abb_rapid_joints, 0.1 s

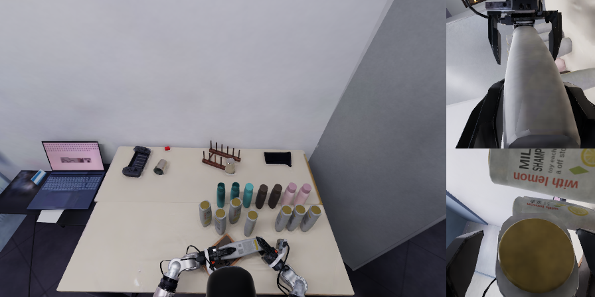R joints -5 -11 -25 -3 96 65 21, 278 -120 126, 72 65 25, 26 8 -96, 81. L joints -22 33 -13 -8 71 -56 5, 242 -20 125, 23 -97 -3, 28 9 -96, 39. Camera -43 44 1009, 69 -4 -72, -4 -100 2
T_ROB_R: MoveAbsJ [-5.5,-11.2,-25.3,-3.1,95.8,64.6,20.8], vmax, fine, tool0;
T_ROB_R: g_MoveTo 80.9;
T_ROB_L: MoveAbsJ [-22.3,33.3,-13.2,-7.7,71.4,-56.0,5.3], vmax, fine, tool0;
T_ROB_L: g_MoveTo 39.2;

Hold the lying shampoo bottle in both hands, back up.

T_ROB_R: MoveAbsJ [-5.6,-11.1,-25.4,-3.1,95.7,64.8,20.7], vmax, fine, tool0;
T_ROB_R: g_MoveTo 82.2;
T_ROB_L: MoveAbsJ [-22.2,33.3,-13.2,-7.7,71.3,-56.0,5.3], vmax, fine, tool0;
T_ROB_L: g_MoveTo 15.7;
